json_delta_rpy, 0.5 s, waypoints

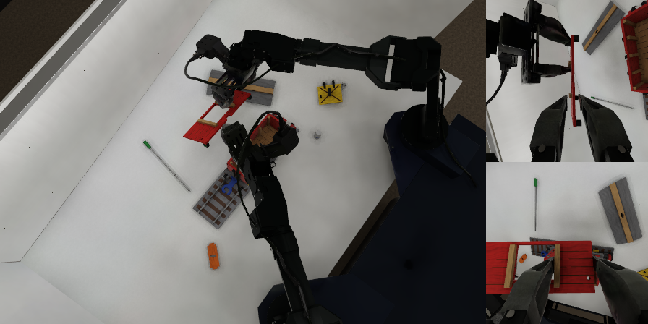R 434 -40 250, 7 26 -96, 0 -97 -26, 58. L 373 49 314, 70 -34 -62, -58 23 -78, 18. Camera 177 251 1280, 13 -17 -98, -80 -60 0

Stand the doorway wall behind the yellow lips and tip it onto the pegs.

{"right": {"position": {"x": 0.1, "y": 0.1, "z": 0.2}, "rotation": {"roll": 0.1, "pitch": -0.2, "yaw": 0.0}, "grip": 0.24}, "left": {"position": {"x": 11.2, "y": -4.9, "z": -12.7}, "rotation": {"roll": 0.0, "pitch": 0.0, "yaw": 0.1}, "grip": 0.25}}
